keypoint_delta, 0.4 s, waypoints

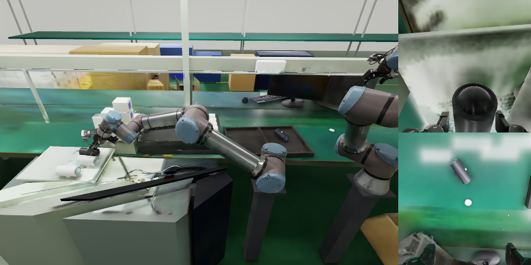R 986 415 1190, 6 87 50, -100 5 3, 88. L -626 760 1005, -62 78 8, -13 0 -99, 60. Camera 796, 0 53 85, 100 0 0

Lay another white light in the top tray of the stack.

L520430460501500504499500496
